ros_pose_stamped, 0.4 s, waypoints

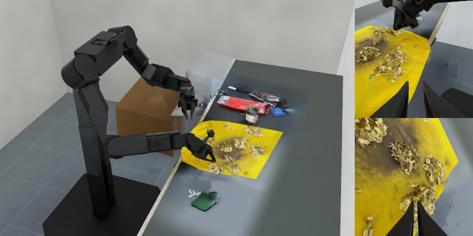R 598 -120 33, 68 20 -70, 66 -59 47, 5. L 407 105 86, 37 -83 -43, -91 -41 0, 20. Camera 899 -1475 1213, -27 78 -56, 94 33 0
right_pose: {position: {x: 0.5976, y: -0.1203, z: 0.0334}, orientation: {x: 0.808, y: 0.445, z: 0.377, w: 0.083}}
right_gripper: {position: 0.0049}
left_pose: {position: {x: 0.4072, y: 0.1052, z: 0.0864}, orientation: {x: 0.709, y: -0.459, z: 0.450, w: 0.291}}
left_gripper: {position: 0.0203}

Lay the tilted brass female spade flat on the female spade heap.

right_pose: {position: {x: 0.5989, y: -0.1246, z: 0.0347}, orientation: {x: 0.814, y: 0.448, z: 0.366, w: 0.059}}
right_gripper: {position: 0.0000}
left_pose: {position: {x: 0.4071, y: 0.1051, z: 0.0862}, orientation: {x: 0.708, y: -0.460, z: 0.450, w: 0.292}}
left_gripper: {position: 0.0220}
